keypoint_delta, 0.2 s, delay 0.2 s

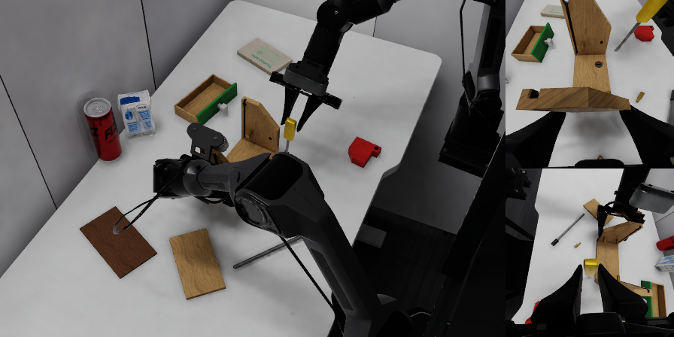R 74 861 835, -36 78 -51, -90 -14 42, 21. L -68 956 767, 34 74 58, 86 0 -50, 88. Camera 1023, 0 77 64, 100 0 0

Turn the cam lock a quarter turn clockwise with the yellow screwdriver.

R475505520471476489498480480 L500500500494500503505500496
